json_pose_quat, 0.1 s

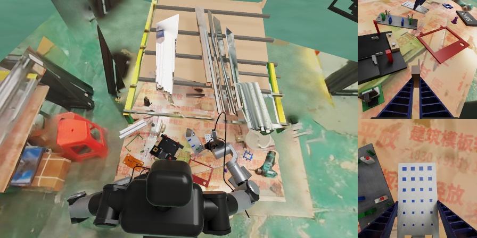R 438 -294 45, 49 12 -86, 19 -98 -3, 71. L 199 34 83, 45 -73 -51, -79 -60 15, 12. Camera 10 -49 1379, 42 1 -91, 5 -100 1
{"right": {"position": [0.438, -0.294, 0.045], "rotation": [0.038, -0.961, -0.088, -0.260], "gripper": 0.071}, "left": {"position": [0.199, 0.034, 0.083], "rotation": [0.277, 0.795, -0.353, 0.408], "gripper": 0.012}}

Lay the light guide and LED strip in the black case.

{"right": {"position": [0.447, -0.239, 0.080], "rotation": [0.101, -0.952, -0.057, -0.282], "gripper": 0.059}, "left": {"rotation": [0.277, 0.795, -0.353, 0.407], "gripper": 0.000}}
